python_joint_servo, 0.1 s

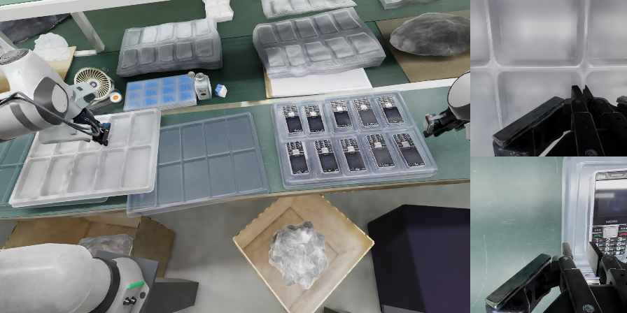R joints -13 13 7 -133 0 152 -18, 543 -438 86, 9 2 -100, -22 98 0, 24. L joints 17 5 9 -147 -1 152 12, 400 583 64, -2 0 -100, -25 97 0, 5. Camera 74 13 705, 45 16 -88, 17 -98 -9
right.servo_j([-0.225, 0.233, 0.128, -2.319, -0.004, 2.645, -0.321])
right.gripper.move(0.024)
left.servo_j([0.289, 0.090, 0.150, -2.572, -0.025, 2.656, 0.208])
left.gripper.move(0.005)

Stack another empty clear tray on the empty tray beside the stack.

left.servo_j([0.345, 0.103, 0.190, -2.532, -0.040, 2.640, 0.326])
left.gripper.move(0.000)
